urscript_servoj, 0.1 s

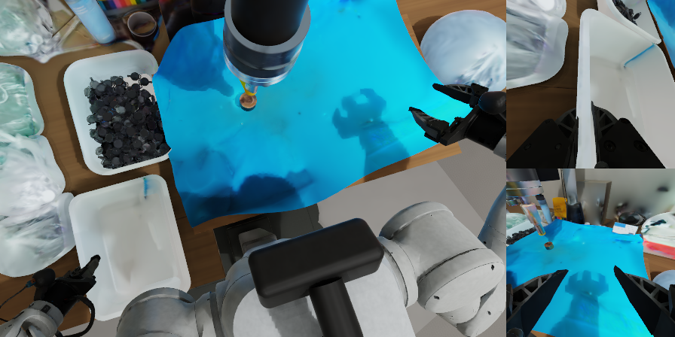R joints -131 -63 168 -129 16 47 83, 254 -406 311, 76 31 -57, 38 -92 1, 82. L joints 157 -61 -140 -103 -36 38 -56, 128 437 52, 48 -37 -80, -1 -91 42, 12. Camera 139 63 894, 12 -11 -99, -29 -95 8
servoj([-2.2811, -1.1083, 2.9359, -2.2432, 0.2779, 0.8204, 1.4415]) # right
rq_move(0) # right
servoj([2.7473, -1.0625, -2.4437, -1.7939, -0.6296, 0.6640, -0.9714]) # left
rq_move(219) # left

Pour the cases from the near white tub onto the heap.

servoj([2.7390, -1.0583, -2.4253, -1.7811, -0.6253, 0.6561, -0.9719]) # left
rq_move(255) # left
